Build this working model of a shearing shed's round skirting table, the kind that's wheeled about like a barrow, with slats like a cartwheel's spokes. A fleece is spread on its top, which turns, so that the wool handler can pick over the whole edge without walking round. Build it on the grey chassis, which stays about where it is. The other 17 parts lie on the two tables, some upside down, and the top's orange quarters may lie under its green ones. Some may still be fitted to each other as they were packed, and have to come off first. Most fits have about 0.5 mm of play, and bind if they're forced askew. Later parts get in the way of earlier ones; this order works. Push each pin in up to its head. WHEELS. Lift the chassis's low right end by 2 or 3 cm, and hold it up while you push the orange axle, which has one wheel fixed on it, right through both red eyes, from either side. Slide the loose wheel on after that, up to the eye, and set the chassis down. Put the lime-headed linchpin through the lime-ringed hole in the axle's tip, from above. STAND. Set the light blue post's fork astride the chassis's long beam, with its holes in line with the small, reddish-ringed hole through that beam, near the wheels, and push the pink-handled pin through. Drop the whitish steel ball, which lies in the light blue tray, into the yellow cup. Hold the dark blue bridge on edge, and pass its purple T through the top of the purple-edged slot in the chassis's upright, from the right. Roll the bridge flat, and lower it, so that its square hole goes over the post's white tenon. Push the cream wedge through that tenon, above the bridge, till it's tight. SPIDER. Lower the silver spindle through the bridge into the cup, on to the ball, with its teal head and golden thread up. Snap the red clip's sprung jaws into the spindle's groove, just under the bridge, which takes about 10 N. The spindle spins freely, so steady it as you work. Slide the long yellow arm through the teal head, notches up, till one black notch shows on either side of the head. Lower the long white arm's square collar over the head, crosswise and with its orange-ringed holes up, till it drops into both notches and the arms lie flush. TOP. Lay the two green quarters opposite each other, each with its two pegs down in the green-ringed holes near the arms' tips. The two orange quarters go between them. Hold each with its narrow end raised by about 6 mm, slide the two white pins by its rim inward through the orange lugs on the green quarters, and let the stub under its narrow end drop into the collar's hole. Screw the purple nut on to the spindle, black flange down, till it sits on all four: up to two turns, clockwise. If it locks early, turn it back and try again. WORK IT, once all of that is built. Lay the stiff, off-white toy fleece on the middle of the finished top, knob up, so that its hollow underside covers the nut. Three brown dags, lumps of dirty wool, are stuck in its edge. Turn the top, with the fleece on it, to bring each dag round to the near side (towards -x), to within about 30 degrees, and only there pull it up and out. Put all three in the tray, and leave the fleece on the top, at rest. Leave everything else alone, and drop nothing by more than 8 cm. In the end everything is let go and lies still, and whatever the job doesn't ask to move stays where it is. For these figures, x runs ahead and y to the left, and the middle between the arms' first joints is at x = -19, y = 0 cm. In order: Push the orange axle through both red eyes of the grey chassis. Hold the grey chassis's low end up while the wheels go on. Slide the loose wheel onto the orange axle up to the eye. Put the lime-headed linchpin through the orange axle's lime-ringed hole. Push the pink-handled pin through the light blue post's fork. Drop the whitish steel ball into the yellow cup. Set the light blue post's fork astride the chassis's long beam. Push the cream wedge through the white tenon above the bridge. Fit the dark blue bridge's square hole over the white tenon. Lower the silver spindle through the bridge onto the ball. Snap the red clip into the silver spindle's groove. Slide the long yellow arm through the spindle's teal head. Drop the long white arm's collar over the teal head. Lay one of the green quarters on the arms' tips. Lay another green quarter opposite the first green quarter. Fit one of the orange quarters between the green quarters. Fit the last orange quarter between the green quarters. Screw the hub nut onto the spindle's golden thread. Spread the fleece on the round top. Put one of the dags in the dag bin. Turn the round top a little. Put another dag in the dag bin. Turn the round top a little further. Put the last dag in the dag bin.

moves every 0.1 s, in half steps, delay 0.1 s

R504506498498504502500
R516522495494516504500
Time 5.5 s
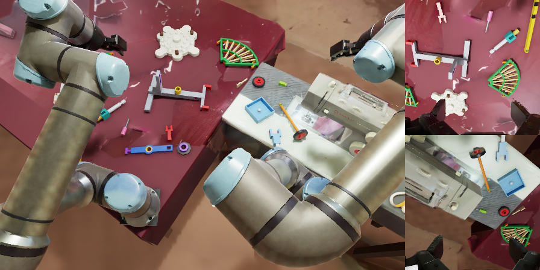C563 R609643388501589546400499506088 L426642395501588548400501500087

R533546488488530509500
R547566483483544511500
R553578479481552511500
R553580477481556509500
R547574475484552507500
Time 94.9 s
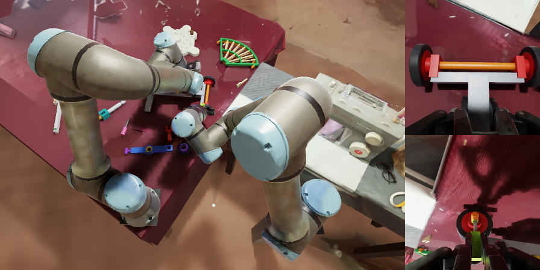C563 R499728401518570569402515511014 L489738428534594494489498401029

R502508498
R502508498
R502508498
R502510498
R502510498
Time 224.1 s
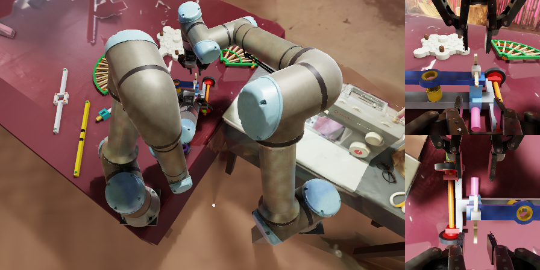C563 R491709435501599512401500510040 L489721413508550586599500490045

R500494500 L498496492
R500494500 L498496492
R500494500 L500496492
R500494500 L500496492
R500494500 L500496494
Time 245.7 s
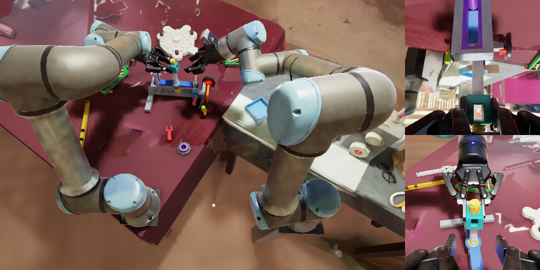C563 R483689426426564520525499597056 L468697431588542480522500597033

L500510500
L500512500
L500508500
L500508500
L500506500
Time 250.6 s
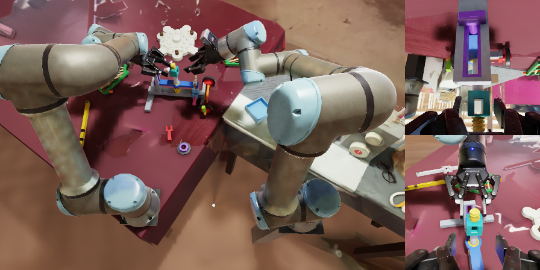C563 R483689426426564520525499597056 L463701432588542480522500597047

L472484494
L480486495
L489490491500500500491
L497492482500500500491
L497492478500500500492
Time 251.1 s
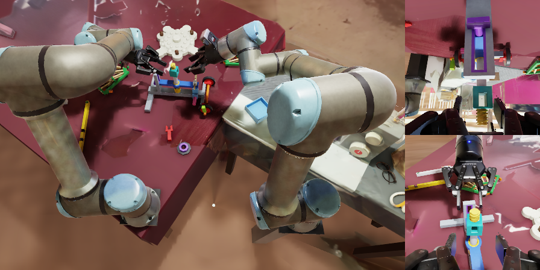C563 R483689426426564520525499597056 L459698430588542479522501597042

L497492478
L497492482
L497494482
L497496484
L497496484
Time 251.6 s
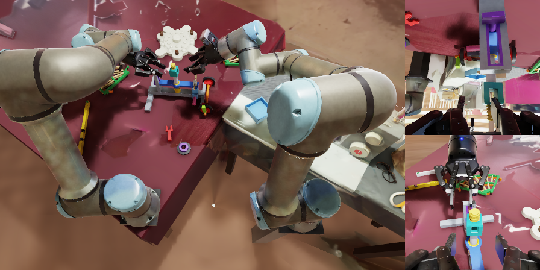C563 R483689426426564520525499597056 L458697425588542479522501597038

L499496486
L499496488
L500496492
L500496494
L500498492
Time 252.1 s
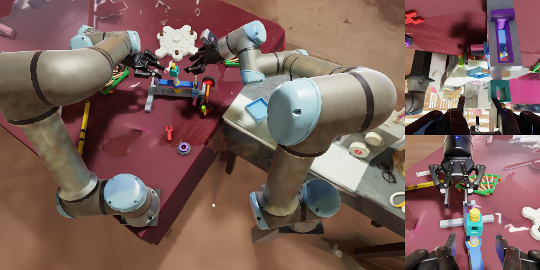C563 R483689426426564520525499597056 L458696423588542479522501597038

L500498492
L498498492
L498498494
L500498492
L500498494
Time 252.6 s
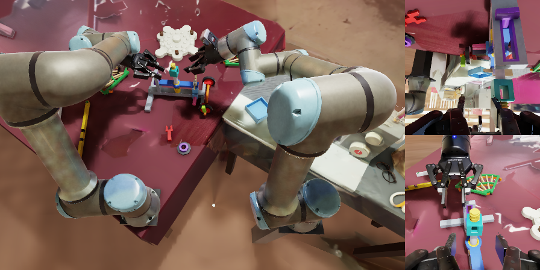C563 R483689426426564520525499597056 L458696422588542479522501597038

L500498494
L500498494
L500498494
L500498494
L500498494
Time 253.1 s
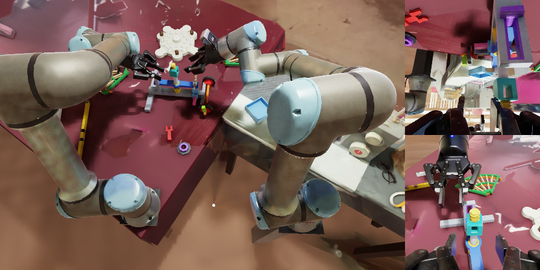C563 R483689426426564520525499597056 L458695421588542479522501597038

L500498494
L500498494
L500498494
L500500496
hold
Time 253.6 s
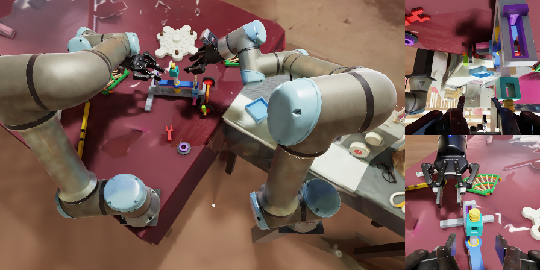C563 R483689426426564520525499597056 L458695419588542479522501597038

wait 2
L506502492500502502500
L520506471502510508500
L541512440505522516500
L557520409509534523500
L563530382512544531500
L560538362518552537500
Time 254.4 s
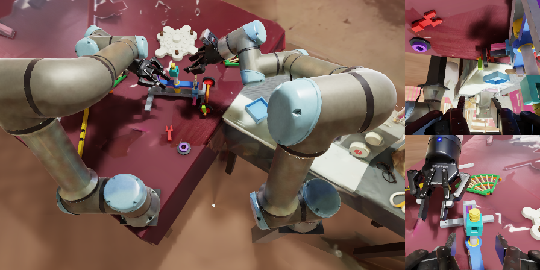C563 R483689426426564520525499597056 L465698408580552469537500593038

L549546353523556543500
L531554352529560544500
L510560359535560548500
L489564376543560546500
L474564399549558543500
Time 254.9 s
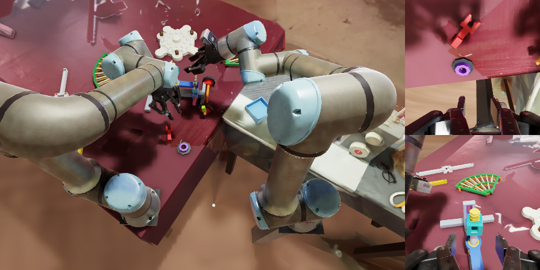C563 R483689426426564520525499597056 L473710375538581456573502568038

L464562428554556539500
L461556454556552535500
L463550480560548529500
L470544500557542521500
L477536515557538515500
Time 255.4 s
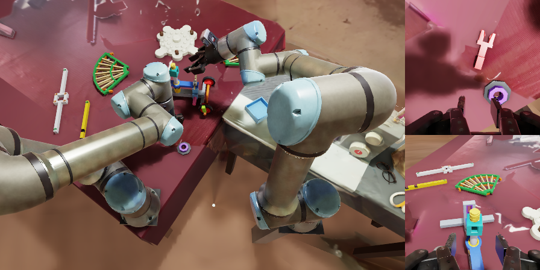C563 R483689426426564520525499597056 L465723363500599488594504534038

L485528523551532509500
L494520526544526505500
L502514526536520502500
L503508522528514498500
L505504514518510499500
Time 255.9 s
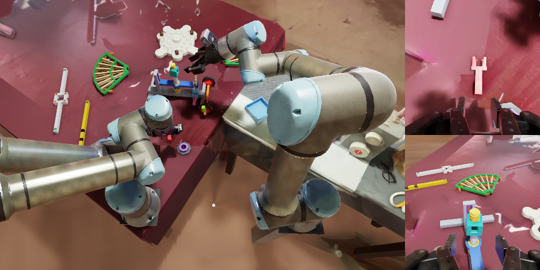C563 R483689426426564520525499597056 L462728368495597525599502514038

L502502506508504500500
hold
hold
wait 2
R494504500 L498510502
R488510503 L498518506
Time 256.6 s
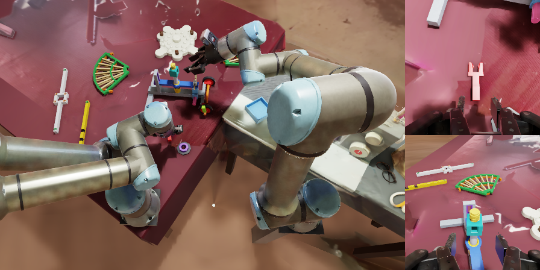C563 R483689426426564520525499597056 L463729369496595530599501511038

R478516505 L499528510
R476516507 L499530510
R474518508500498498500 L499532510500498498500
R474518508 L499532510
R482512505 L498522508
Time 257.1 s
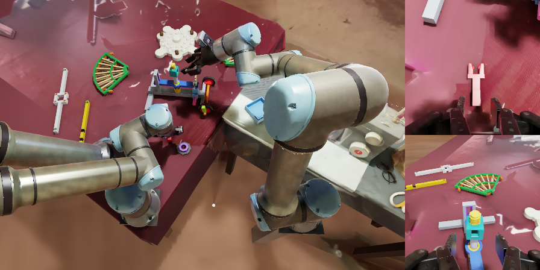C563 R479692427426564520525499597056 L462735371497595531599500511038

R480512505 L498518506
R480514505 L498516504
R472520508 L498522506
R472520508500498498500 L498524506
R478514505 L500518506
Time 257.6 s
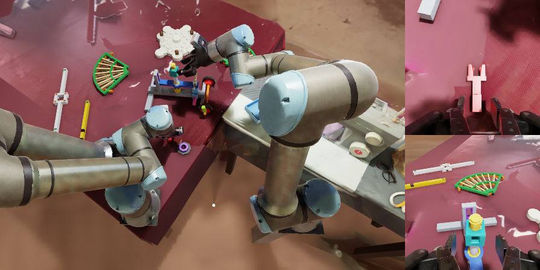C563 R474695429426565519525499597056 L462739373497595531599500512038

R480516505 L500516504
R480518505 L500514504
R474522508 L498518504
R476518505 L498514504
R478518505 L498510502
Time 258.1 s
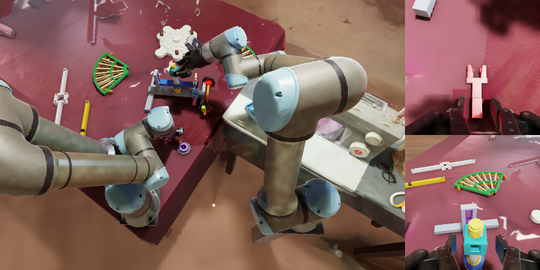C563 R470699430426565519524499597056 L462743374497595531599500512038

R484514503 L500504500500500500462
R488510503 L500502500500500500462
R496504500500500500460 L500496500500500500463
R498502500500500500460 L500492500500500500478
R500500500500500500460 L500482500500500500486
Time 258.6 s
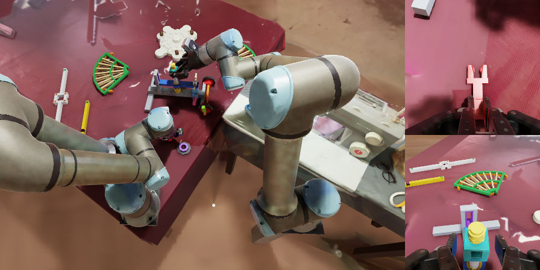C563 R467701430426565519524499597046 L462744374496595531599500512014

R498500500500500500462 L502474502502500500486
R498500500500500500467 L502470502502500500486
R500500500500500500467 L502476502
R500500500500500500467 L502478500
L502480500
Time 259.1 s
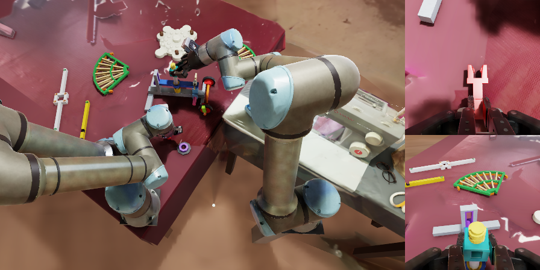C563 R467701430427565519524499597033 L462739374496595531599500512014

L502478500
L502482502
L502482502
L502484502
L502486502
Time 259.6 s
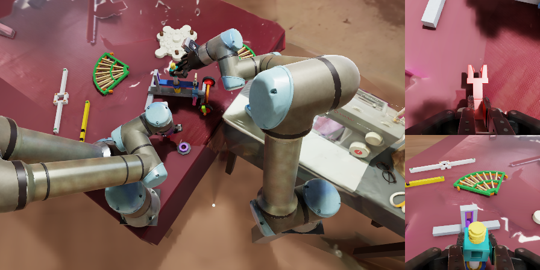C563 R467701430427565519524499597033 L462735374496595531599500512014

L502488502
L500488502
L500488500
L500490500
L502492500
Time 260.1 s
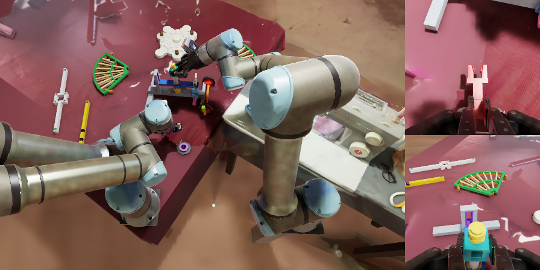C563 R467701430427565519524499597033 L462733374496595531599500512014

L502492502
L502492502
L502492502
L502492500
L500492500
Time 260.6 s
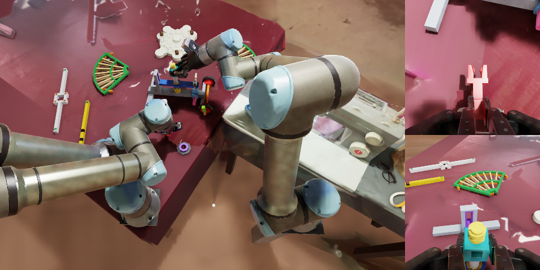C563 R467701430427565519524499597033 L462731374496595531599500512014

L500492500
L500492502
L502492502
L502492502
L502492500
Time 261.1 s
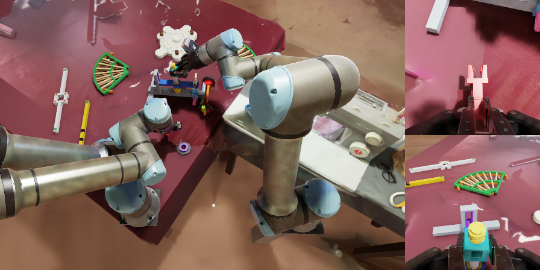C563 R467701430427565519524499597033 L462730374496595531599500512014

L502492500
L502494502
L502496502
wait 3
L500498502
L502496508498504500490
L505492516496510500490
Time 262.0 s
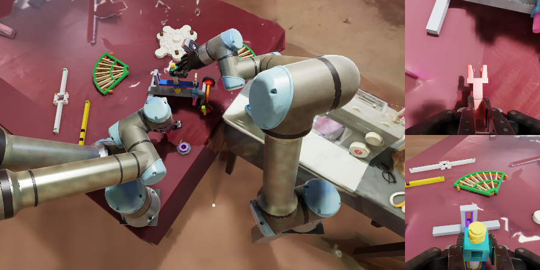C563 R467701430427565519524499597033 L462729374496595531599500512014

L508488526494518500490
L508486534494522500490
L507484544494526498490
L505484554496528498490
L502484562498530498490
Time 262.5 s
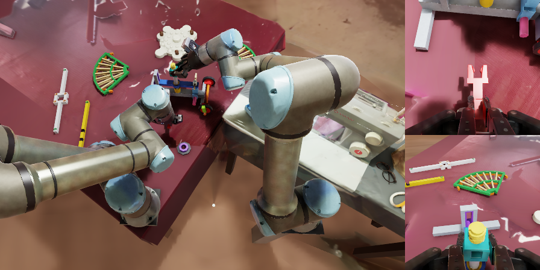C563 R467701430427565519524499597033 L463726382501596528600500496014

L498488568500532498490
L492490573500532498490
L486492575502532498490
L484494573504528498490
L480496565506526498490
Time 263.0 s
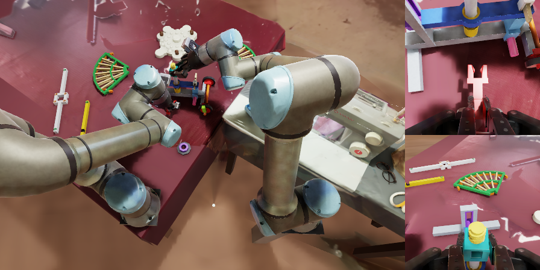C563 R467701431427565519524499597033 L462723397509596527596499472014

L481498557506522500490
L483500543504518500490
L490502529502510500490
L495502512
hold
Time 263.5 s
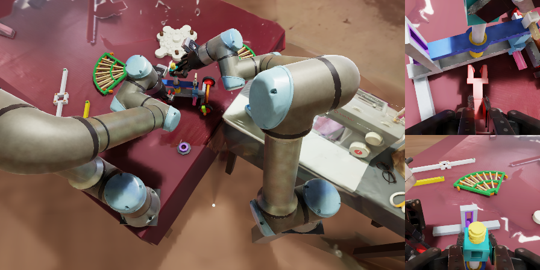C563 R467701431427565519524499597033 L459723408514595529591499459014

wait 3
L502500502
L502502506
L504502508
L504502508
L504502506
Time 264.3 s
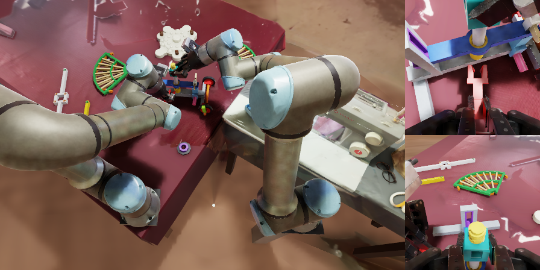C563 R467701431427565519524499597033 L459723409514595529591499459014

L504502506
L502502504
L502500506
L502500504
L504500506
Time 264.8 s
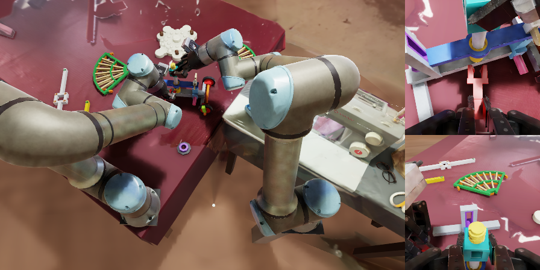C563 R467701431427565519524499597033 L460723410514595529591499459014

L504502504
L504502506
L502502504
L502500504
L502500504
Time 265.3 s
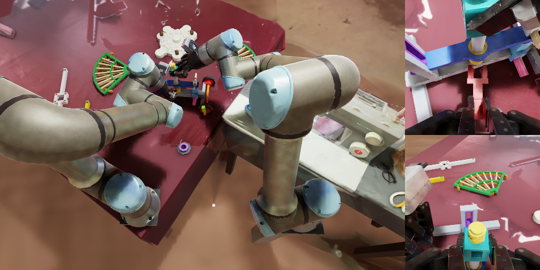C563 R467701431427565519524499597033 L460724411514595528591499459014

L502500504
L502500504
hold
hold
hold
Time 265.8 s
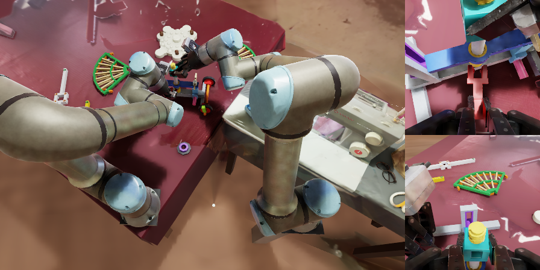C563 R467701431427565519524499597033 L461723412514595529591499459014

hold
L500502502
L500502506
L503502510
L505500510
L507500510
L505500512
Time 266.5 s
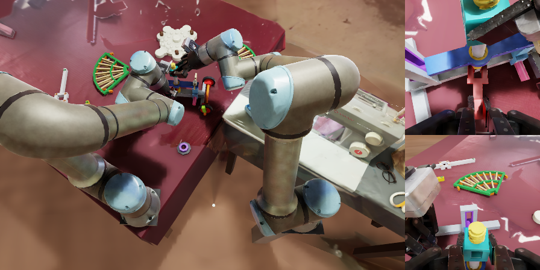C563 R467701431427565519524499597033 L461724414514595528591499459014

L505500512
L505498512
L505498510
L505498510
L504500508
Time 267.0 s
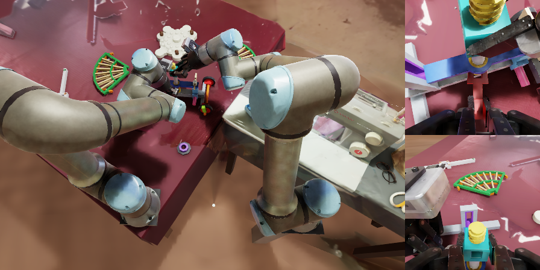C563 R467701430427565519524499597033 L462724416514595529591499459014

L504500508
L504500508
L502500508
L502500508
L502500506
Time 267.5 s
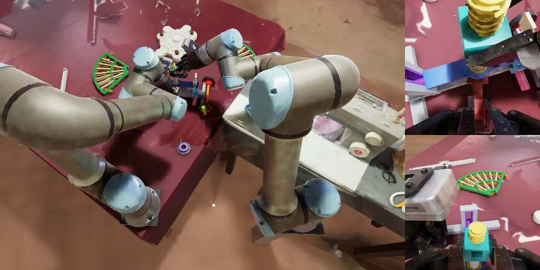C563 R467701430427565519524499597033 L463724418514595528591499459014

L502500504
L502500506
L502498506
L502498506
L502498506
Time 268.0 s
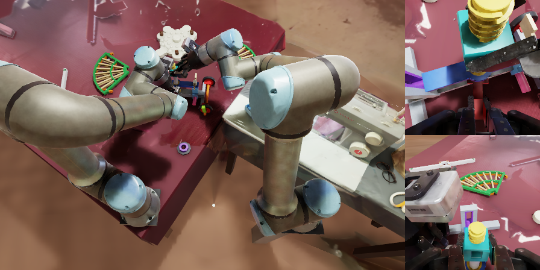C563 R467701431427565519524499597033 L463724419514595528591499459014

L502500506
L502498506
L502498506
L502498506
L502500506
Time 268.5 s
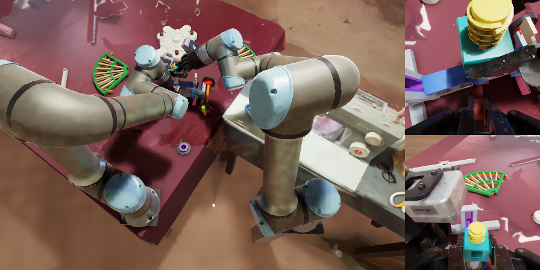C563 R467701430426565519524499597033 L464724420514595528591499459014

L500500504
L500500506
L500500504
L502500504
L502498504
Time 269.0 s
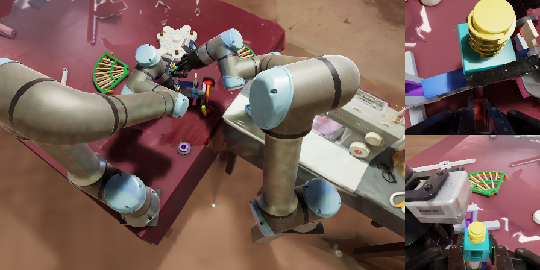C563 R467701430426565519524499597033 L464724421514595528591499459014

hold
hold
hold
hold
L502498502502500500514
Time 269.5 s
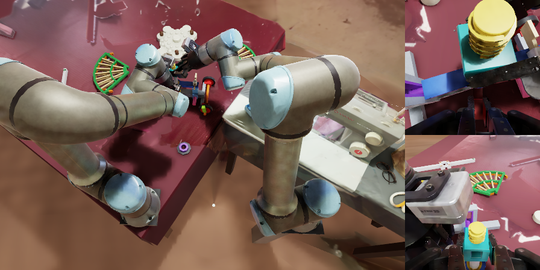C563 R467701431427565519524499597033 L464724421513595528591499459014

L502498502502500500510
L502498502502500500510
hold
hold
hold
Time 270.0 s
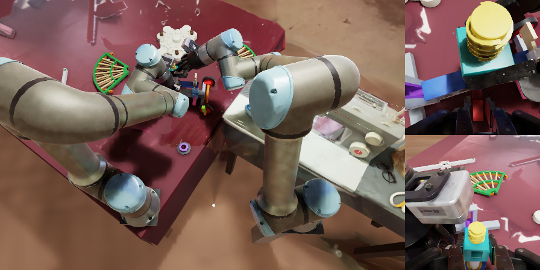C563 R467701431427565519524499597033 L465724421514595529591499459023

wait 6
L498494494
L493488488
L491482483
L491478481
L491476479
L491478479
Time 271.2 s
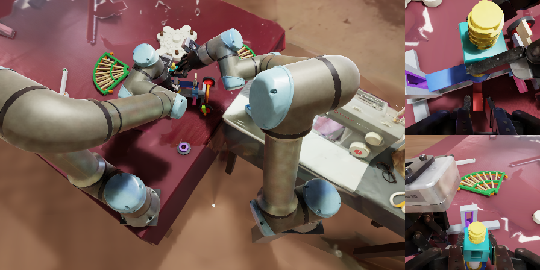C563 R467701431427565519524499597033 L463720418514595529591499459023

L491478479500500500510
L491478479500500500510
L491478479500500500509
L493488486
L498496494
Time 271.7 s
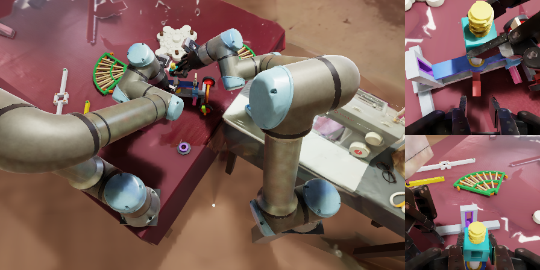C563 R467701431427565519524499597033 L461715413514595529591499459033

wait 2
L492502500
L474508502500498498500
L444514501500494496500
L416522499502490492500
L389528494504488492500
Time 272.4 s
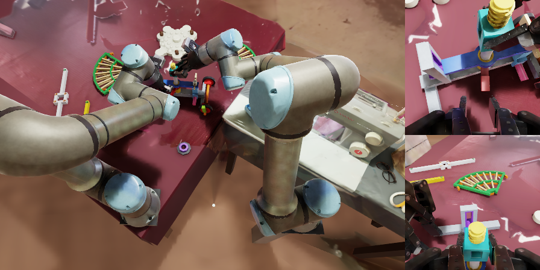C563 R467701431427565519524499597033 L455716413514594530592498461033

L367532486507486490500
L350532473510484491500
L337532457511482489500
L332530442514482491500
L331528426516480491500
